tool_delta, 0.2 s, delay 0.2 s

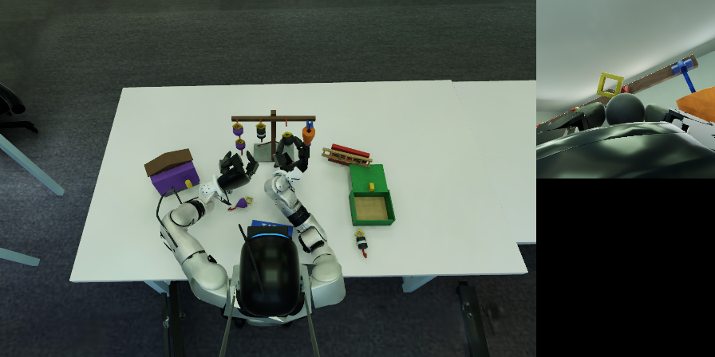R 47 777 550, -17 -57 80, 86 31 40, 36, tips -30 65 129, -30 108 124, -56 44 53. L -106 842 546, 2 9 100, 100 -3 -2, 47, tips 27 55 123, 31 114 125, 53 41 49. Camera 995, -2 88 48, 100 2 0

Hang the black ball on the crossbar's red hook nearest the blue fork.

R493492509487500519486i500500500 L500500500500500500505t500501500i500499500
